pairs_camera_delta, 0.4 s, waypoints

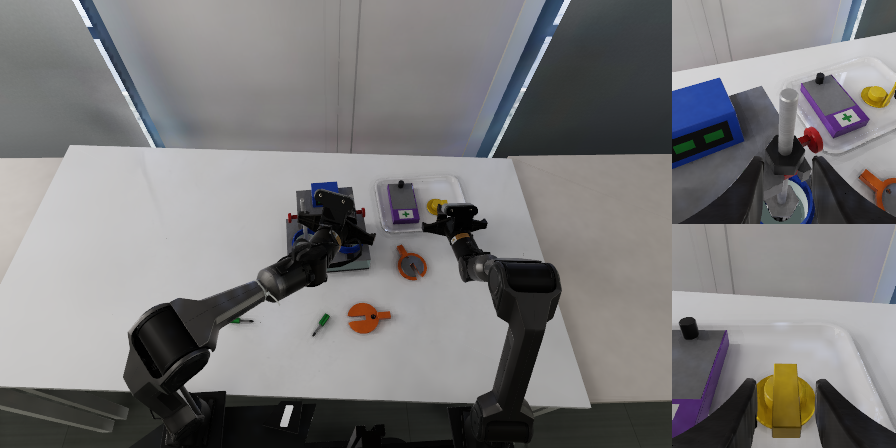R 302 -40 1087, -6 -63 78, 100 -6 3, 33. L 22 -20 889, 29 -41 86, 94 29 -18, 29. Camera 960, 1 -55 -84

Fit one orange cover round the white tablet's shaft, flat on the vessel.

R: position x=+1 y=+6 z=-25 rotation rx=-0.6 ry=+0.0 rz=-0.1 grip=+1 | L: position x=+1 y=-2 z=-2 rotation rx=+0.4 ry=+0.1 rz=+0.1 grip=+1
